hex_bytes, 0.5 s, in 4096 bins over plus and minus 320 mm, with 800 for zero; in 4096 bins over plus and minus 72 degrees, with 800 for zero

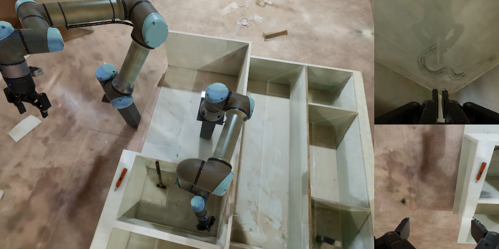R -585 704 328, -11 87 -48, 98 2 -20, 87. L 139 1478 -131, 27 82 -50, 88 -1 47, 8. Camera 1586, 0 93 38, 100 0 0

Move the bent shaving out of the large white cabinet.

80080080080080080000582F8138C67ED7C47E9E91
